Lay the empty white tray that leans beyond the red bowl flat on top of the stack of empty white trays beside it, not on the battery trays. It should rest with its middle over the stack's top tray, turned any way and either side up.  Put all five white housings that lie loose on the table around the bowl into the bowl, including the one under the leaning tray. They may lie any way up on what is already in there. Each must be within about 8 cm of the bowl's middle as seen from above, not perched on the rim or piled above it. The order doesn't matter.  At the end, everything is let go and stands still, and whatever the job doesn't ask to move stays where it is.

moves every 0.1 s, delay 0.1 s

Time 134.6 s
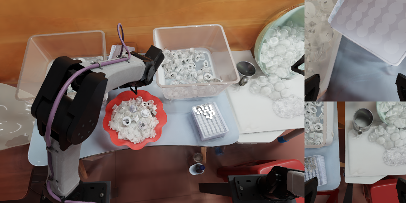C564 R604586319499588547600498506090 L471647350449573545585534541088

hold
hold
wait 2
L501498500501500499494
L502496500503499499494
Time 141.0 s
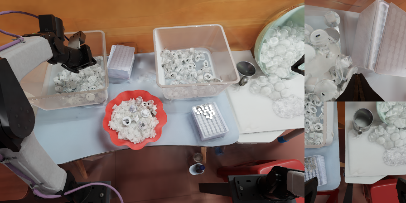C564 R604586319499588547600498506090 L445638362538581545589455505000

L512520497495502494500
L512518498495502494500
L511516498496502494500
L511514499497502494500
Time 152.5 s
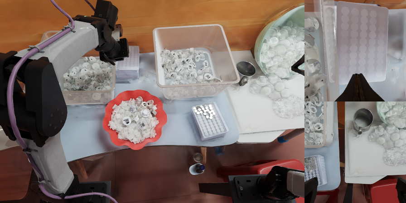C564 R604586319499588547600498506090 L473634365519590539598479502000

L487477483494494508500
L491467490498495506500
L494459498503497505500
L492467500504497504500
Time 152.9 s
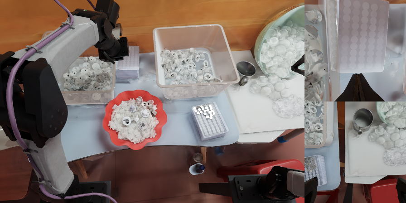C564 R604586319499588547600498506090 L474628363517592536598481504000

L487478500503496504500
L484488498500496505500
L483493498499496505500
L484493499500496505500
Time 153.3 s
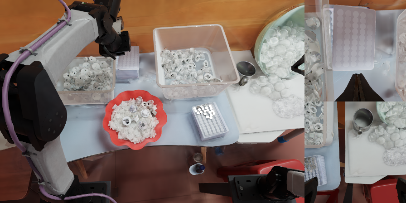C564 R604586319499588547600498506090 L475624363517591538598480503000

L484493500500496505500
L487493501501497504500
L491493501501498502500
L493496500
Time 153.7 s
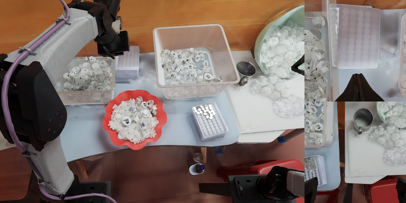C564 R604586319499588547600498506090 L473623363513591538599484505000

L495497500
L497498501
hold
hold
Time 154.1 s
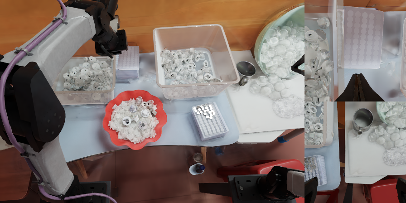C564 R604586319499588547600498506090 L472623363512591539599484506000

hold
L502507503
L502514506
L503525510
L503536513
L500543512
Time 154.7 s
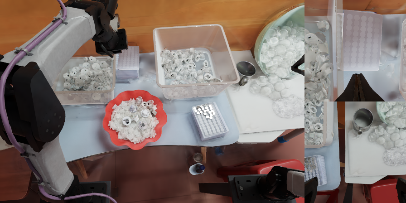C564 R604586319499588547600498506090 L472623365513590542598483506000

L496548510497500501500
L492542507496500501500
L490533505497501500500
L489525503
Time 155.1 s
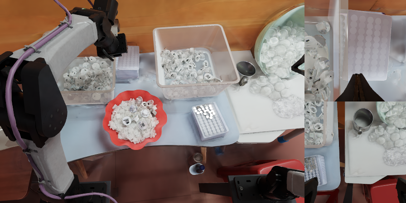C564 R604586319499588547600498506090 L470629367512590542598484507000

L488524499497502500500
L489524497496501502500
L485523495496500503500
L482523492495499503500
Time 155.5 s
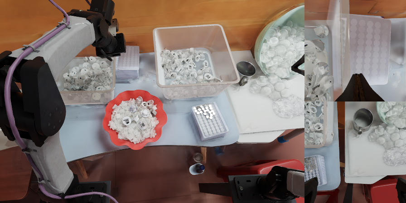C564 R604586319499588547600498506090 L470630368516589543598480504000

L480522492495499504500
L477522490494499504500
L474522489494498505500
L474523489494497506500
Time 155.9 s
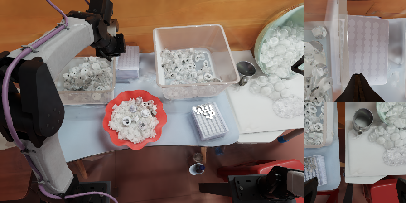C564 R604586319499588547600498506090 L470630368519588544598478502000

L474523488493497506500
L475524488493497506500
L476524488492497506500
L477525488492497507500
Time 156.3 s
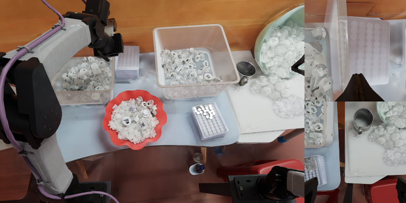C564 R604586319499588547600498506090 L469629368519587545597477502000

L477525488492497507500
L478525488492497507500
L478525488492497507500
L479524488492497507500
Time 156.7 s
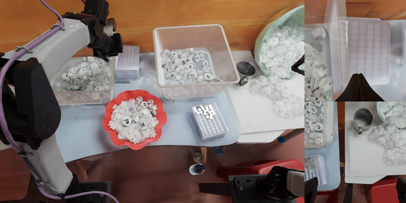C564 R604586319499588547600498506090 L468629368519587545597478502000

L480525488491497506500
L481525488491497506500
L481525488491496506500
L481525488492496506500
L481525488492496506500
L487518490491496506500
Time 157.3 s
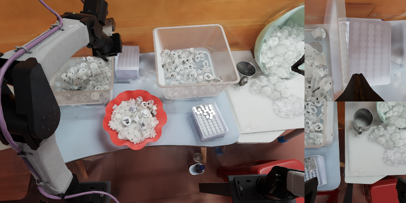C564 R604586319499588547600498506090 L468629368519587546597478501000

L493511493491496506500
L500503495491496506500
L508497499492497506500
L517492497494498504500
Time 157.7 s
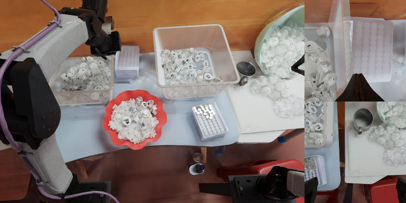C564 R604586319499588547600498506090 L465626368513589543598483506000

L525488493495500501500
L527485484495501500500
L524482479496501499500
L516488484497500499500
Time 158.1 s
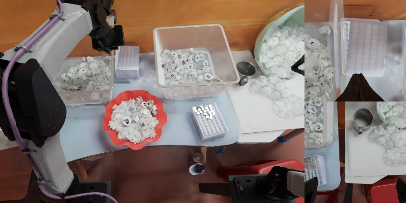C564 R604586319499588547600498506090 L470621365511591540599486506000

L512490489
L510491496
L511492499
L512493500502501497500
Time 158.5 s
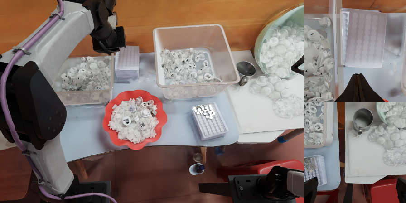C564 R604586319499588547600498506090 L470620363509592538599487508000

L512493501502501497500
L511493501502501497500
L509493501502501497500
L505494502
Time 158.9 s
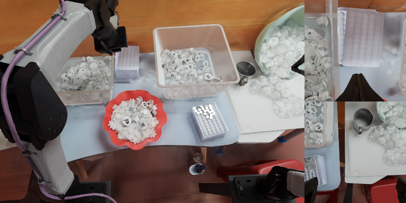C564 R604586319499588547600498506090 L472619362510592538599486508000

L503496502
L502498502
hold
hold
